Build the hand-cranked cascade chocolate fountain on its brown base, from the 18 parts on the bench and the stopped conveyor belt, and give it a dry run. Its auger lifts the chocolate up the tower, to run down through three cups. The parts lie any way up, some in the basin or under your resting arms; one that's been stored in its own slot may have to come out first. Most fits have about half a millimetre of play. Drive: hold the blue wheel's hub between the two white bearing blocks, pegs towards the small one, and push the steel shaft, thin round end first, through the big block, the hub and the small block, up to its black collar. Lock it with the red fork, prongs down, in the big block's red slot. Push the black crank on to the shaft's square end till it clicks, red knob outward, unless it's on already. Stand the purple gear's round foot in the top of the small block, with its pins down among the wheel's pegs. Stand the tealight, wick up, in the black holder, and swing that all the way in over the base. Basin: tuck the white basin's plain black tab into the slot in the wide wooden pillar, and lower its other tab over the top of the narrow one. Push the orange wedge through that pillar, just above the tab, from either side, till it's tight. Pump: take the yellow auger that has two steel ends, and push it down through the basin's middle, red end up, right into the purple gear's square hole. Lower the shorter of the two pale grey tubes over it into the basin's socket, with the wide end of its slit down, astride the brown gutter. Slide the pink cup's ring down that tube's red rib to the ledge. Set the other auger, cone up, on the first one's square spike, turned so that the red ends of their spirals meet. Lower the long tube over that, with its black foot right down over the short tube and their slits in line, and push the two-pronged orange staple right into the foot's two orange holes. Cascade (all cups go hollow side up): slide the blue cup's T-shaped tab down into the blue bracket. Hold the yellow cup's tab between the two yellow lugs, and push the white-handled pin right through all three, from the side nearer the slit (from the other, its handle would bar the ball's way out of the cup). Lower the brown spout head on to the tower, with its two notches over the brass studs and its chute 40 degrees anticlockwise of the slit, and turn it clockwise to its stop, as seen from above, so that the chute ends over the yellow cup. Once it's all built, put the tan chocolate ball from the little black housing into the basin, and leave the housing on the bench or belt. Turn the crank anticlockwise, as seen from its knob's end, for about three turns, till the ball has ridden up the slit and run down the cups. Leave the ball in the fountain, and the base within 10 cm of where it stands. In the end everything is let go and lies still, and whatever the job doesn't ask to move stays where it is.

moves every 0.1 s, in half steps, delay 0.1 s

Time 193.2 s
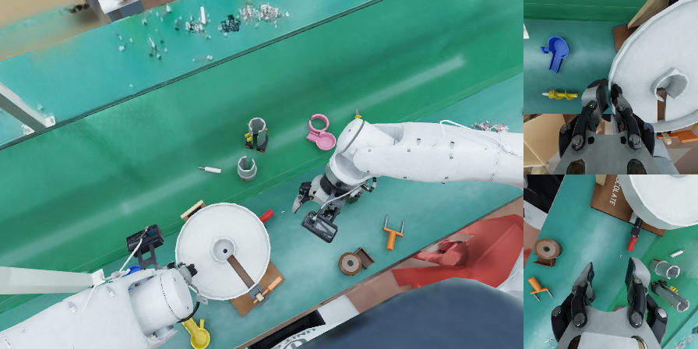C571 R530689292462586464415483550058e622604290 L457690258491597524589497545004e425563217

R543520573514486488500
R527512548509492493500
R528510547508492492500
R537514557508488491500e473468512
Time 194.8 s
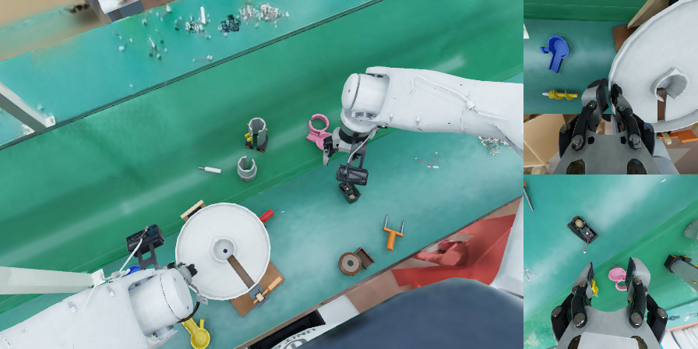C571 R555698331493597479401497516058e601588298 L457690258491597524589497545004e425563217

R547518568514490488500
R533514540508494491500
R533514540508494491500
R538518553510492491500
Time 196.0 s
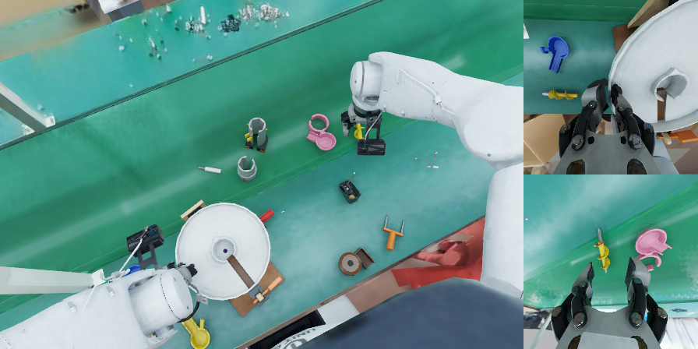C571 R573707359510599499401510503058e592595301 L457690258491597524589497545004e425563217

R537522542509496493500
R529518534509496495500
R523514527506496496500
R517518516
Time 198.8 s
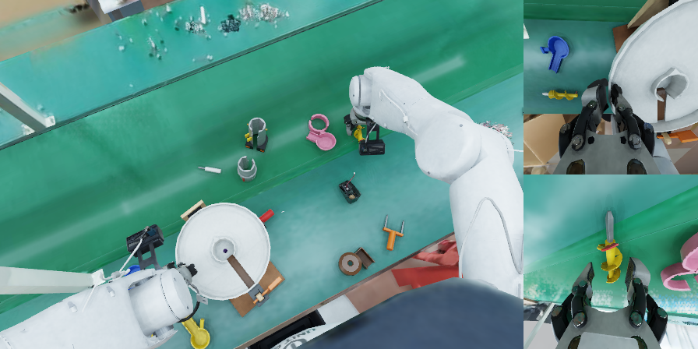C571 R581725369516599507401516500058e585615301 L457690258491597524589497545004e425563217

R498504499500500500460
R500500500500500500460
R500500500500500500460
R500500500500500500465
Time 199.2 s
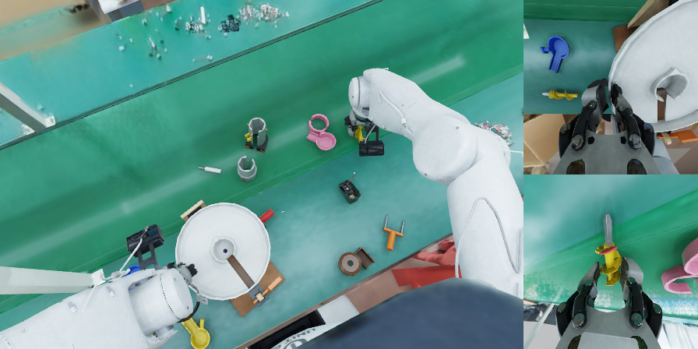C571 R581726369516599506401516500036e584616301 L457690258491597524589497545004e425563217

R500498500500500500465
R500498500500500500465
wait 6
R502476501 L502500501500500500515
R502452501 L502500501500500500515
R480434491496510509490 L504476495500502500512
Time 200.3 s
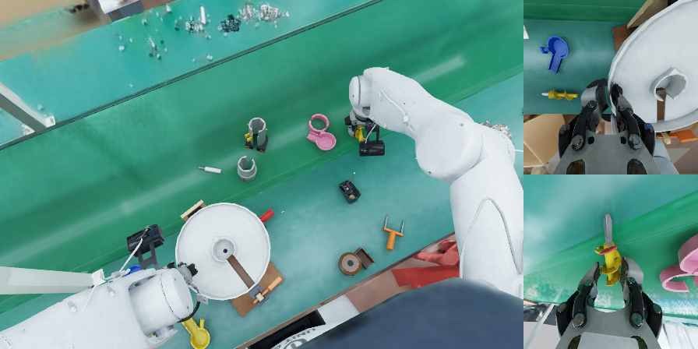C571 R581723368516599506401516500036e586613302 L457689259492597525589496545011e425562217

R458430476492518518490 L503454484
R443446465492522525490 L506442492504506500500
R439462463491524527490 L509440499509512499500
R463482475493514517490 L504462500506510501500
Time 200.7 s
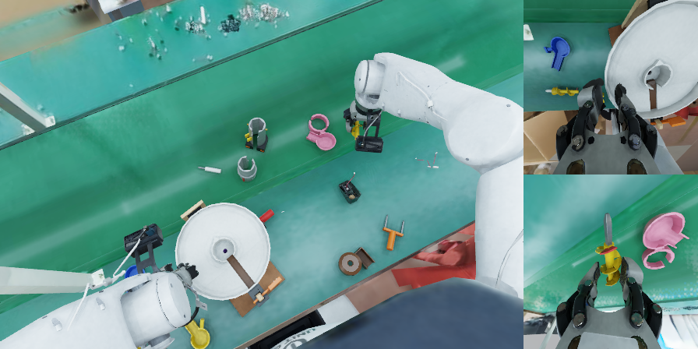C571 R572711362502600498401502515036e592601301 L459679258494596528591494540018e425557210

R462482477493514517490 L507480509511516500500e490496476
R449478466490520524490 L511486520516526498500e485502479
R462482477495514517490 L507492509510516498500
R464482476496514516490 L503494508509516499500
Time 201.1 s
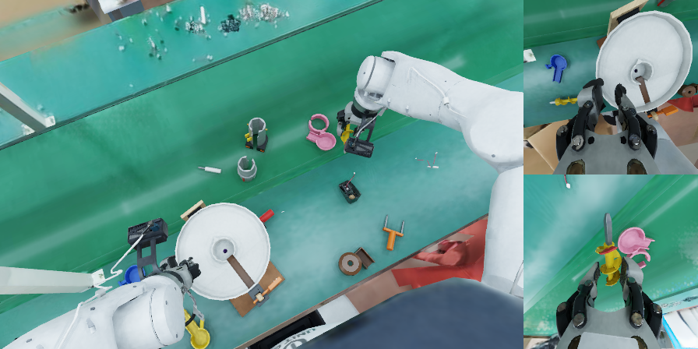C571 R564707357489599494404491525036e597599300 L462675262500593537596490527018e424555205

R448480465491522522490 L509490519514526497500
R461484475493514517490 L502494510509516499500
R462482477493514517490 L500496511509516499500
R451478468491522522490e542506488 L508492521514526497500
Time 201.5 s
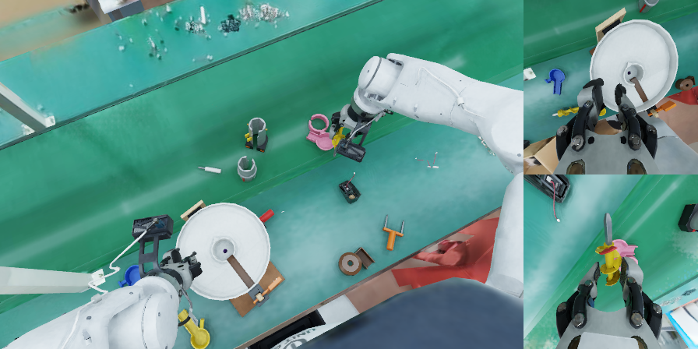C571 R557705352478597491409482537036e602598299 L464673265507589545598486512018e423555204

R463484475495514517490e533506490 L501494513509516499500
R462484473494514519490 L499494513511514500500e488508488
R450480464491520522490 L507490520516526498500e484510487
R464484476493514517490 L502498512508516497500
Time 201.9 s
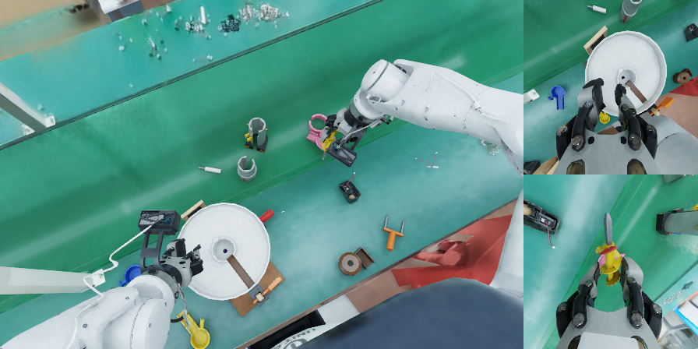C571 R547700345461591490419471552036e609598297 L467670270519583553598484489018e422555202

R463482475493514517490 L499498513510514498500
R451478466491522522490 L508492521516524498500
R462486471493514517490 L501498513509516499500
R464486472493514517490 L500498515510516498500
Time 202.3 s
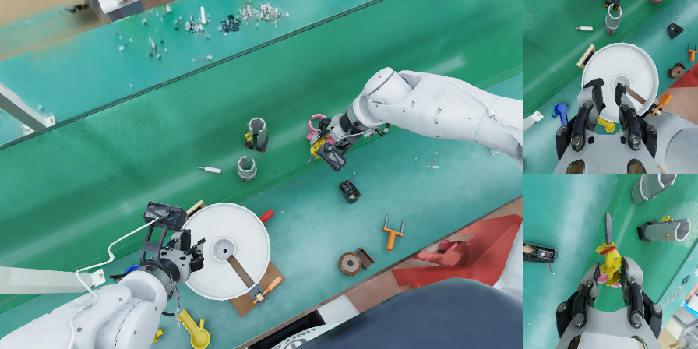C571 R540697340449586490429465561036e615600294 L469669274528578556596484475018e421556201

R451480466491522522490 L508494521514526497500
R465486470491514516490 L498498514509514499500
R465486470491512516490 L500498515510514498500e487516499
R451480466491520522490 L508494521517526496500e484522502
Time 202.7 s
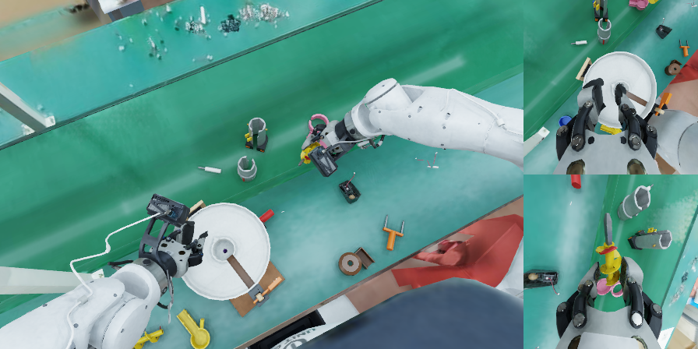C571 R533693336439579492441461571036e619601292 L470667277537573558591485461018e420557202

R464486472494514515490 L501496518512516498500
R467488471494514515490 L501498518510516498500
R451480466491522522490 L510492522514526497500
R466488468491514516490 L503496519511516500500
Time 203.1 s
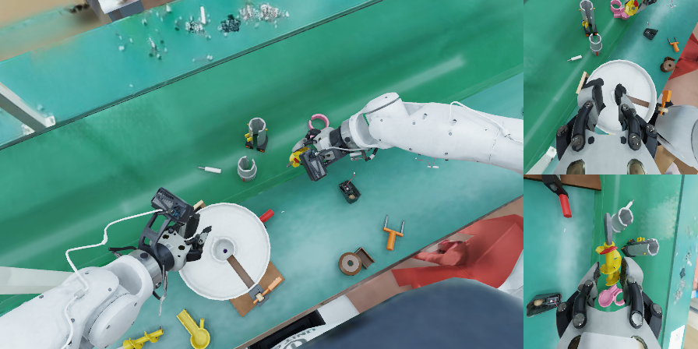C571 R523689330427568499459458581036e623603290 L473664282551564557581488442018e418561203

R466488468491512516490 L505496519512516498500
R453480467491522522490 L512492523517526496500
R466486468492514514490 L503498519510516498500
R467488466491512516490 L503498519510516498500e492522509
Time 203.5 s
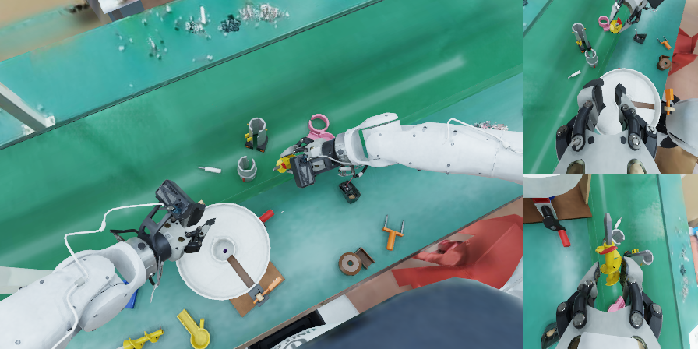C571 R516686325420560503472458586036e625605288 L475663286559559556572492431018e417563205

R452480469491522522490e508526492 L512492523516526498500e489530515
R467490466492512514490e507522494 L505496519512516498500
R467488466491512516490 L505496519512516497500
R453480467491522522490 L512492523517526496500
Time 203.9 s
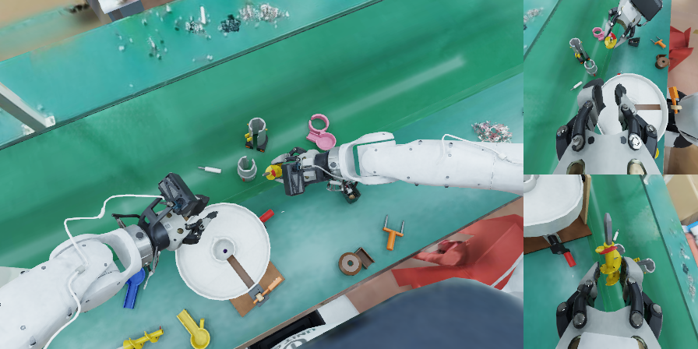C571 R509683320414550510487460591036e626608287 L477661289568552551561498421018e416567208

R465488465491512516490 L505496519510516498500
R465490464492510514490 L505496519510516498500
R460484472492518518490 L510494522514522497500
R464488463491512516490 L507498520512518498500
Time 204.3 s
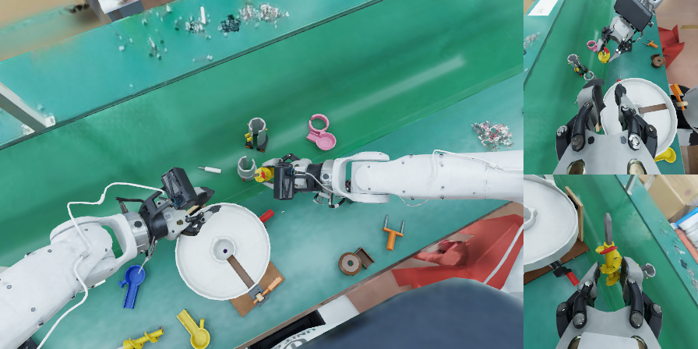C571 R502679315410539520505464593036e624611288 L479658293577546544548504412018e417571212

R473494471493508512490 L510500522512518498505
R476492481493510510490 L516498524514522497505
R480494481495506507490 L515500521512518498500
R488498486 L513506514504508500500
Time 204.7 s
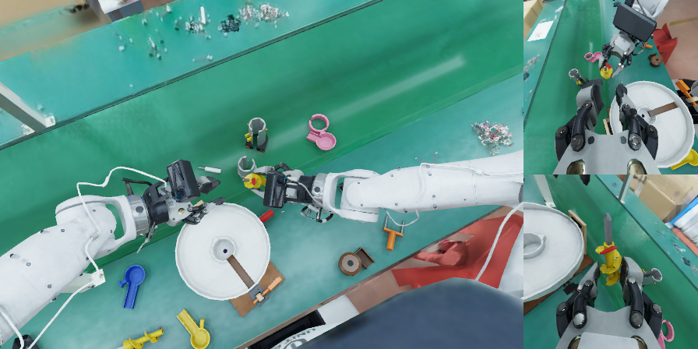C571 R496677311409533525515469594036e622614290 L482657298584541536534512407022e418576218

R495500496 L513510510e499518508
L515510506502500501500e498516506
L513508505503500499500
L511508505
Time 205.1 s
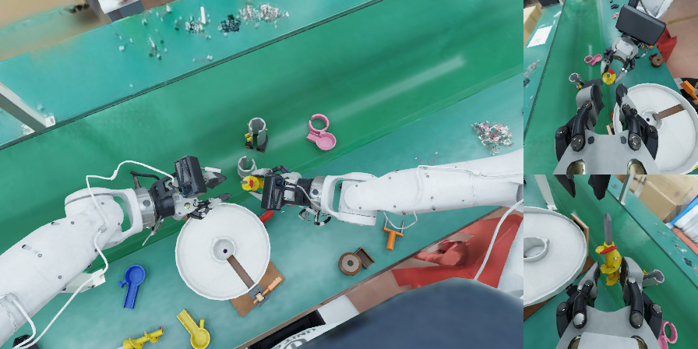C571 R496677310409532525515470594036e621614290 L485658300585540535532514406022e419579220

L511510505500502500500
L510508507
L507506503
L502504501
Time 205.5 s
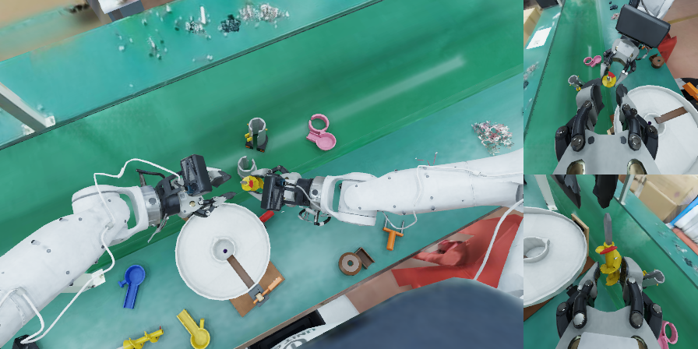C571 R495677310409532525515470594036e621614290 L487659301585540534531515406022e420580222

L498506499
L500506500
L500504500
L498504499
L497504501
L497504501
L498504499
L501504498
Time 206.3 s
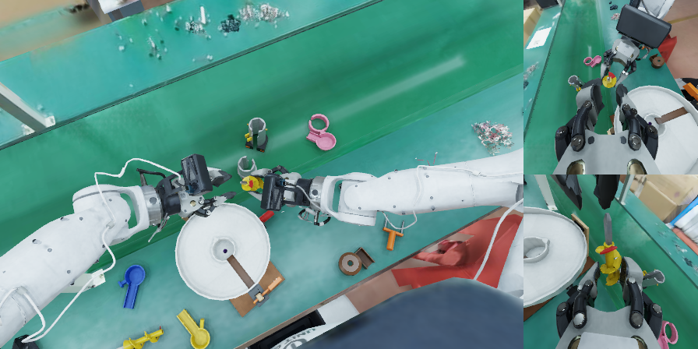C571 R495677310409532525515470594036e621614290 L487659301585540534531515406022e420580223

L500504500
hold
L500504500
L500504500
L498504499
L498504499
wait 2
L510508507501500498500
L519512510
L524510510502500496500
L514504508
L513504505
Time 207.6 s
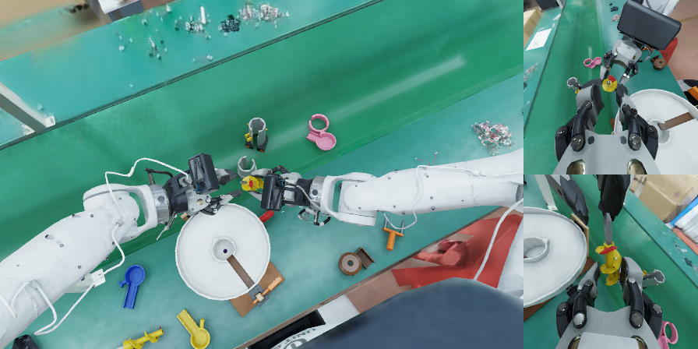C571 R495677310409532525515470594036e621614290 L490661303586538534531515406022e421582225

L514504508
L515506506
L513506505
L513504505
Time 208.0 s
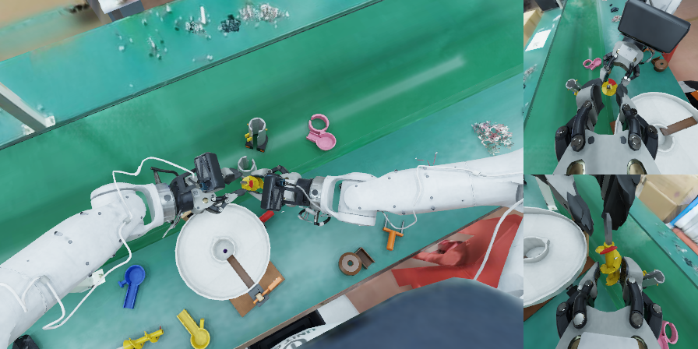C571 R495677310409532525515470594036e621614290 L493662304586538534531515406022e423583226

L513504505
L507502503500500500477
L504500502500500500477
L501498503500498500488
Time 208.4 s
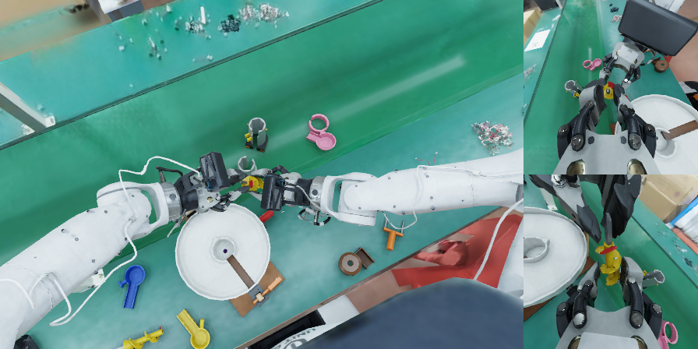C571 R495677309409532525515470594036e621614290 L494663304586538535531515406009e423584227

L502500501500500500494
L501500498500500500494
L501498498500500500494
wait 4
R500500500500500500515
R500500500500500500515
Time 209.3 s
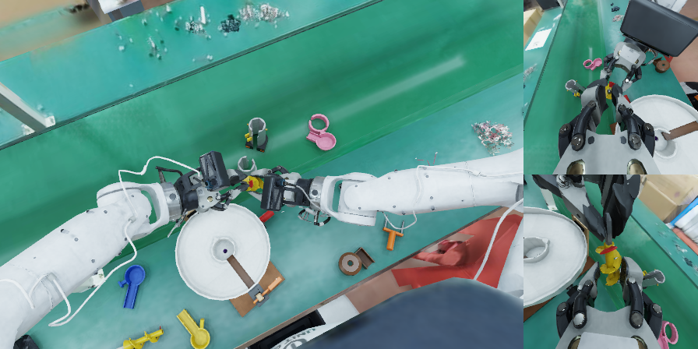C571 R495677309409532525515470594036e621614290 L494663305585538535532515406006e423584227

R500500500500500500513
hold
hold
hold
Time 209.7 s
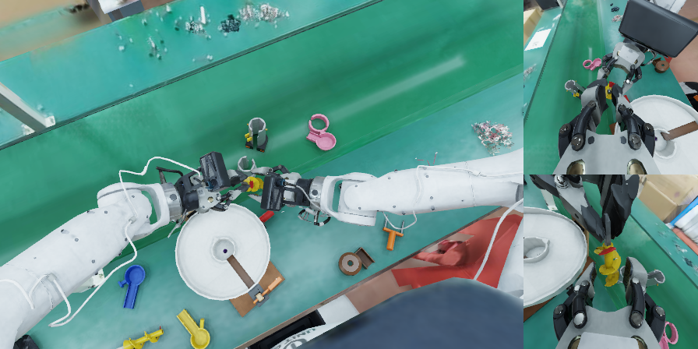C571 R495677309409532525515470594049e622614289 L495663304586538535532514406006e423583227

hold
R519494495
R532488492
R534488491
R520494493
R518496494
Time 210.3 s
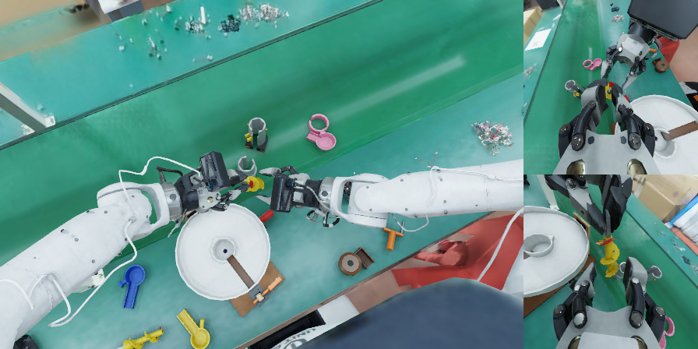C571 R501675308409532526516470594049e627613286 L495663304586538535532514406006e423583227

R516494494
R518494494
R515496495
R513496495
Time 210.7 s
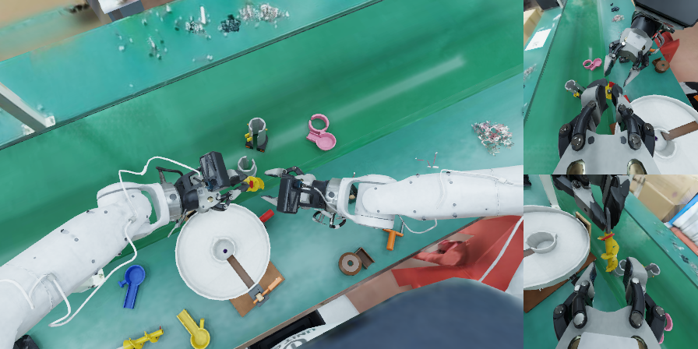C571 R504674308409532525516470594049e629612284 L495663304586538535532514406006e423583227

R513496495
R513496495
R510496496
R505498498
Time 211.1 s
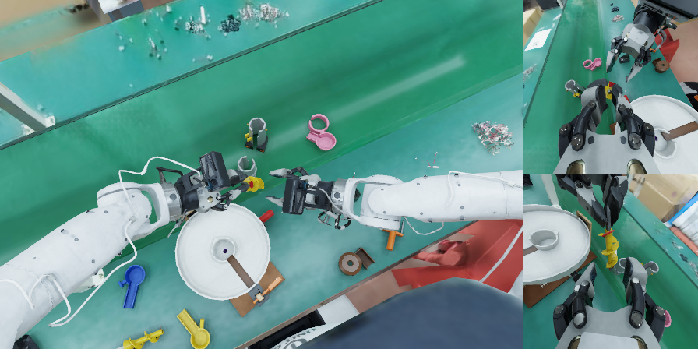C571 R506673307409532525516470594049e632612282 L495663304586538535532514406006e423583227

hold
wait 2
L497482488498508504494
L491462475497514507494
L481438462496522514494
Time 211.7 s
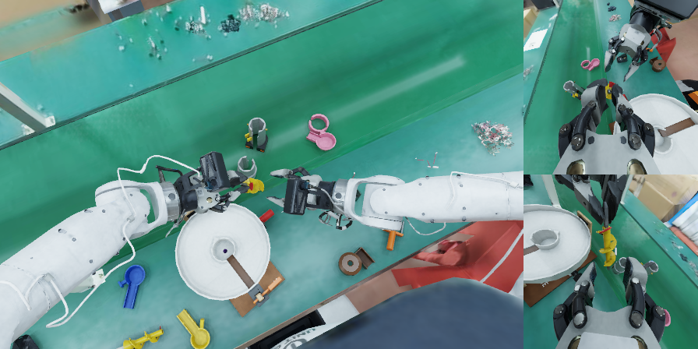C571 R506673307409532525515470594049e632612281 L494660303586540531528514405006e423581226

L478426449494528519494
L476426449496530520494
L475436446496530520494e502452470
L473462445496530520494e504466480
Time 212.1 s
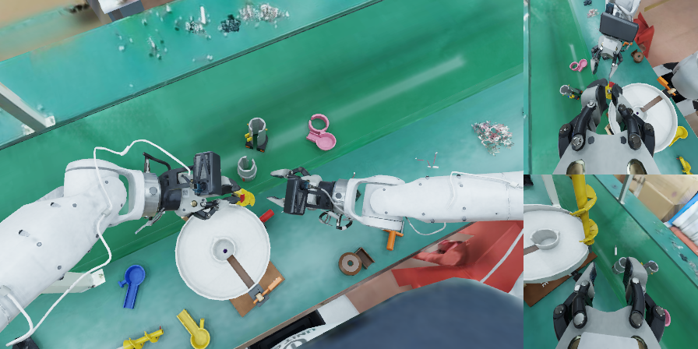C571 R506673307409532525515470594049e632612281 L490647292585552511506512401006e424569221

L479476448497532518494
L478508445495532517494
L479530448495530517494
L489526469496516509494e526484515
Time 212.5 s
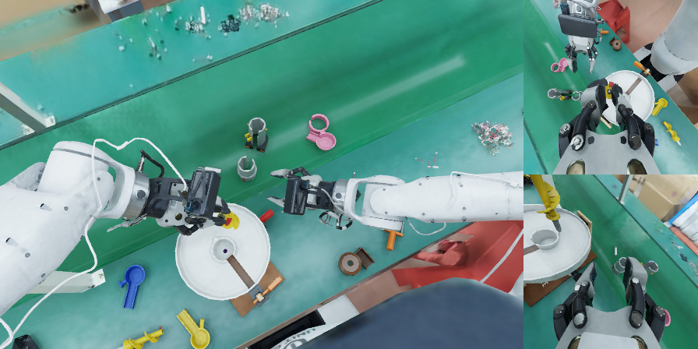C571 R506673307409532525515470594049e632612281 L484646279575565487478507403006e426565219

L493528475495512507494e534480521
L484538471495516513494
L486540472495514511494
L492532477497512507494
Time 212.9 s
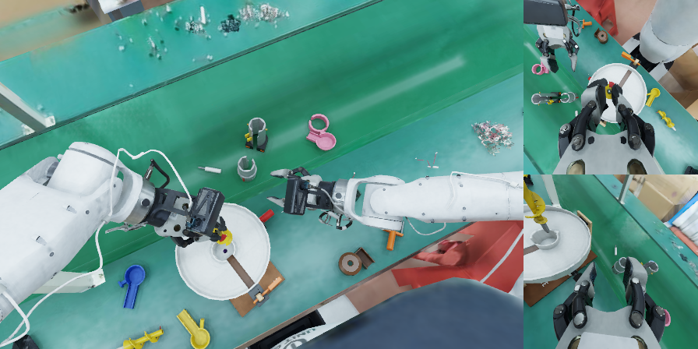C571 R506673307409532525515470594049e632612281 L482651274570568479469503405006e429563222

L496522483498508504494e534484517
L499520491e539482521
L492522492
L494522493498500504494
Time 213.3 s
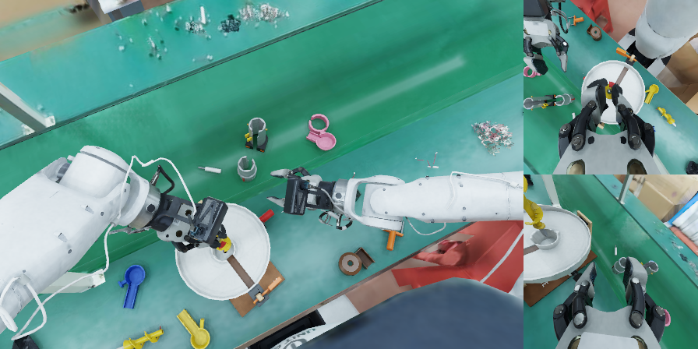C571 R506673307409532525515470594049e632612281 L481655272568569476465502406006e434562225

L498520495e525496517
L501520494497502501494e531496520
L494518493
L494516498
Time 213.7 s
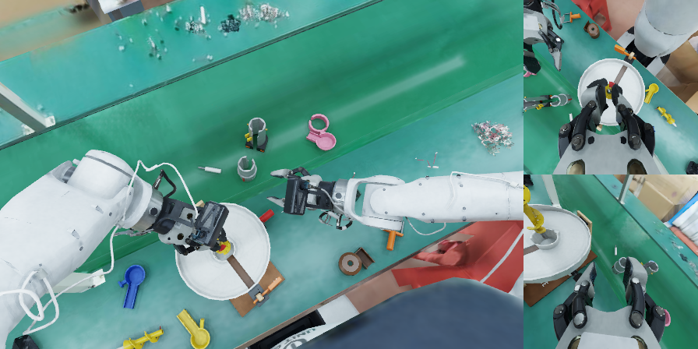C571 R506673307409532525515470594049e632612281 L481658271567570475464501407006e437561227

L497512497
L499508497e512500507
L499506497e512498507
L498504499
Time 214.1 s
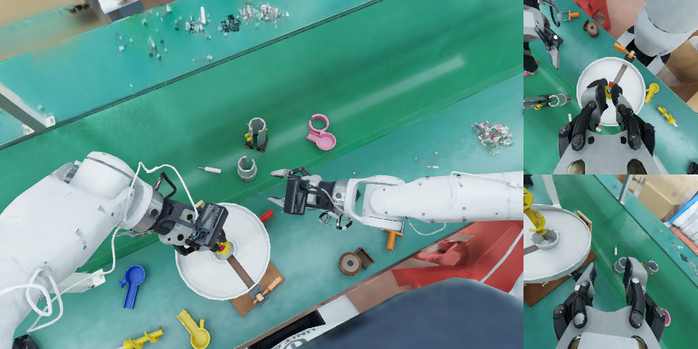C571 R506673307409532525515470594049e632612281 L481660271567570475464501407006e438562228

hold
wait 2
L498502499500506500494
L499504497500512500494
L501510498500508500494
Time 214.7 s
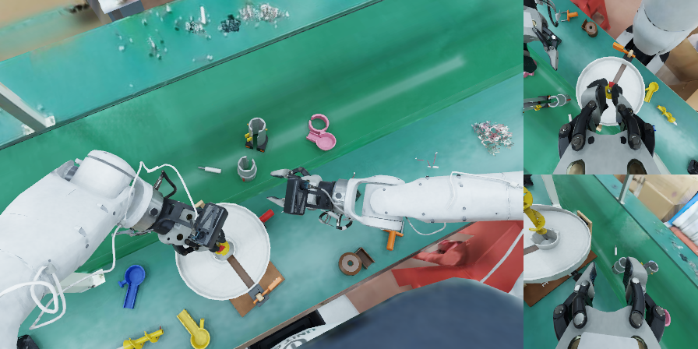C571 R506673307409532525515470594049e632612281 L480660271565570472460500408006e440562229

L503514499e518506514
L502514501e519502512
L496514498
L498514499
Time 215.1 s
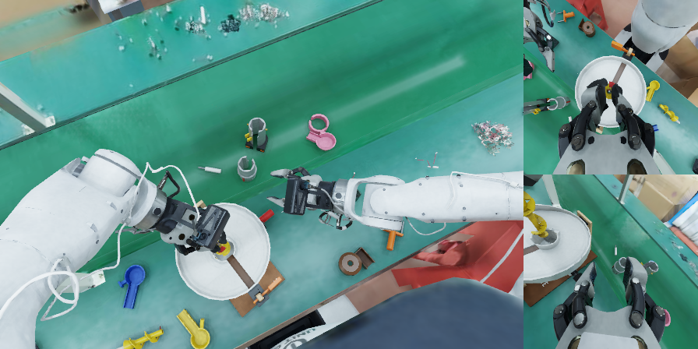C571 R506673307409532525515470594049e632612281 L481662271565570471459501409006e442563231

L501516498
L501516498
L498518499
L498516499
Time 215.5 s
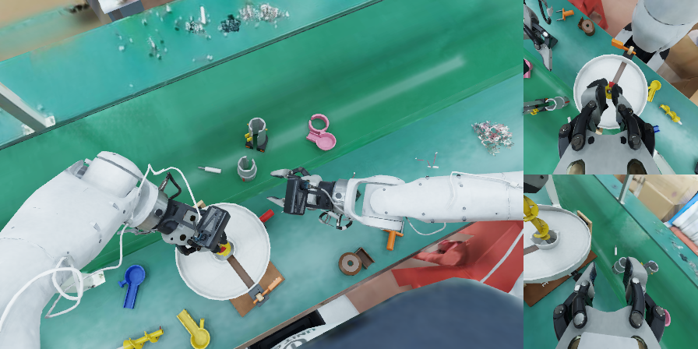C571 R506673307409532525515470594049e632612281 L481665271565570471459501409006e442564232

L500514500
L500514500e511506509
L501514498e511506509
L499516497
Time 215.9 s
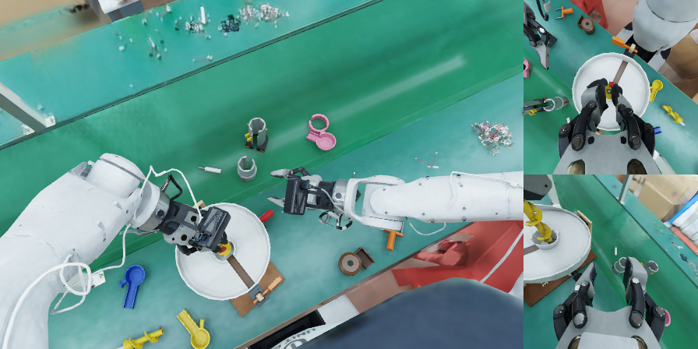C571 R506673307409532525515470594049e632612281 L481667271565570471459501409006e443566233

L499516497
L498516499
L500516500
L500518500
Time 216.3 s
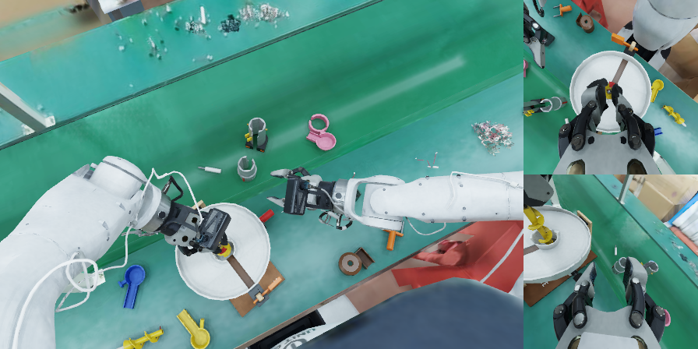C571 R506673307409532525515470594049e632612281 L481669271565570471459501409006e443567234

L501516498
L499516497
L498516499
L500516500
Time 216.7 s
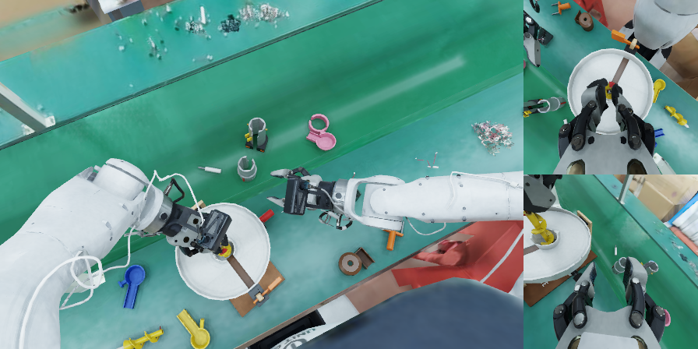C571 R506673307409532525515470594049e632612281 L481672271565570471459501409006e443569235

L500510500
L500506500
L501504498
L499504497
L498504499
L498504499
L499504497
L499504497
L499504497
L498504499
R495512511495498496500 L498504499
R492524523491496490500 L499504497
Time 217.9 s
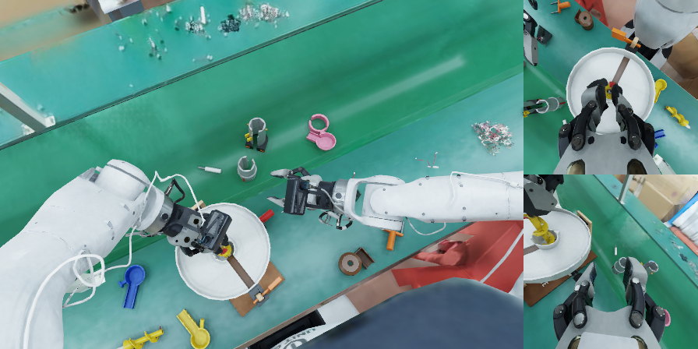C571 R506673307409533524515471594049e632612282 L481673271565570471459501409006e443570235

R486536544489492485508 L499504497
R482542553487490479508 L498504499
R488528545493494486505 L498504499
R486526542492494488507 L499504497
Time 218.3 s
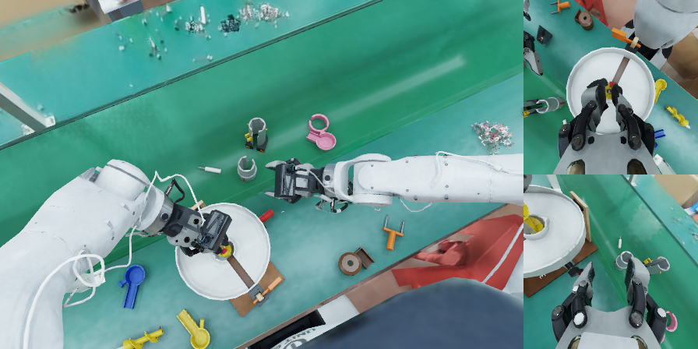C571 R504681314412545516506478597056e625611287 L481673271565570471459501409006e443570235

R485542546486492481506 L499504497
R485532546490494483500 L498504499
R485532546491494485508 L498504499
R483542549486492481507e440514529 L499504497
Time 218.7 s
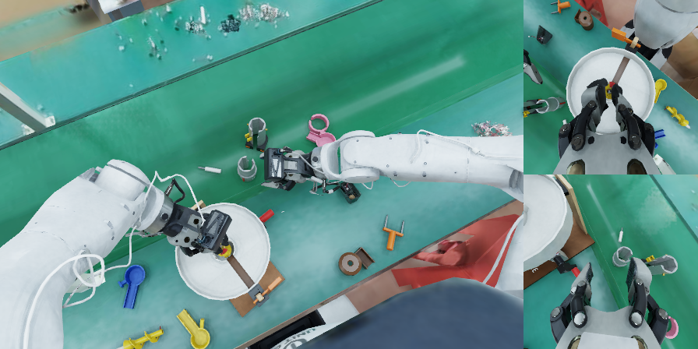C571 R502689321417556506499486599063e617611293 L481673271565570471459501409006e443570235

R485536546489494485500e447516523 L499504497
R483534536492496488506 L498504499
R485538531490494487505 L498504499
R484532528491494490500 L499504497
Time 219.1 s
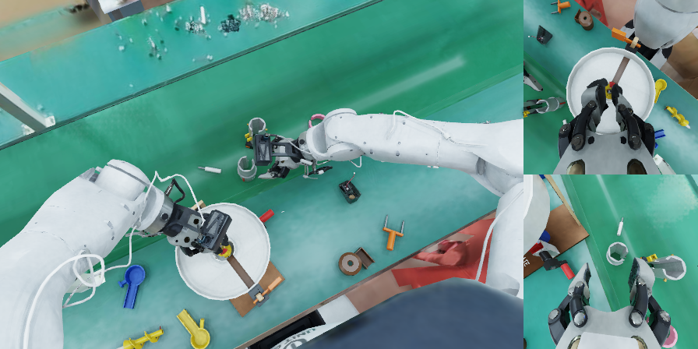C571 R499696329424565497492495600072e606613297 L481673271565570471459501409006e443570235

R487526525495498491500 L499504497
R491520516496498494500 L498504499
R491518507 L498504499
R490516502 L499504497
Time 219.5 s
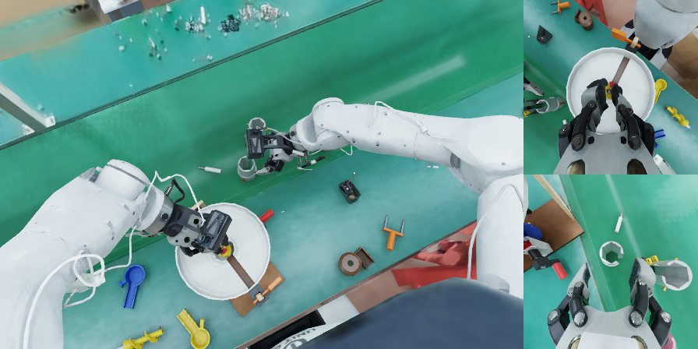C571 R497701333428569493489499599073e598615300 L481673271565570471459501409006e443570235

R490516498 L499504497
R489514500499500497500 L498504499
R491514501 L498504499
R490512498 L499504497
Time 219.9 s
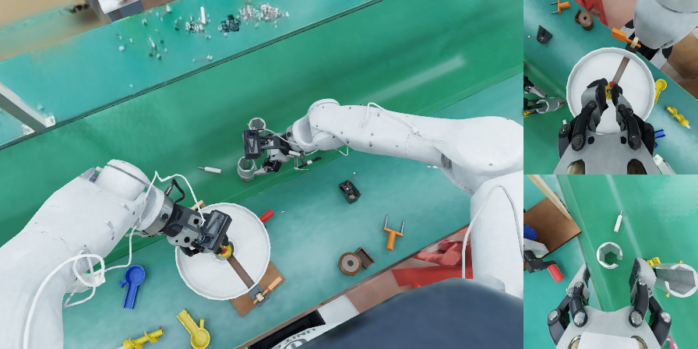C571 R495704333429570493489500599073e595616300 L481673271565570471459501409006e443570235

R492512499 L499504497
R494506498 L498504499
R498504499 L498504499
R498502499 L499504497
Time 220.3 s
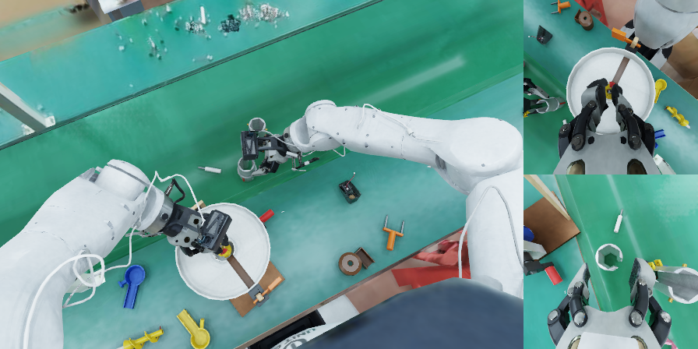C571 R495705333429570492489500599073e593617300 L481673271565570471459501409006e443570235

L499504497
L498504499
L498504499
L499504497
L499504497
L498504499
R493512497500496500500 L498504499
R485520494500494500500 L499504497
R486524492498494499500 L499504497
R493514495 L498504499
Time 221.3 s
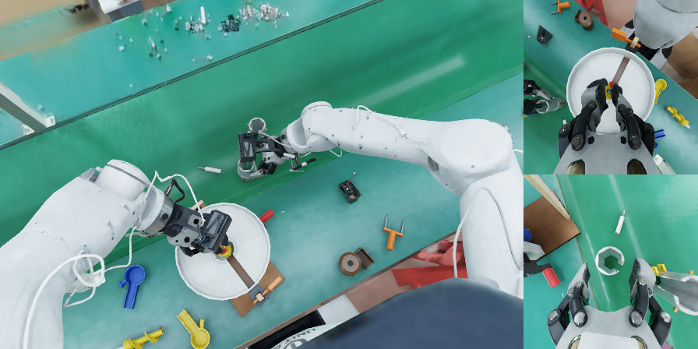C571 R492708332429570489486501599073e590619300 L481673271565570471459501409006e443570235

R496512500 L498504499
R494512499 L499504497
R493514497 L499504497
R492514499 L498504499
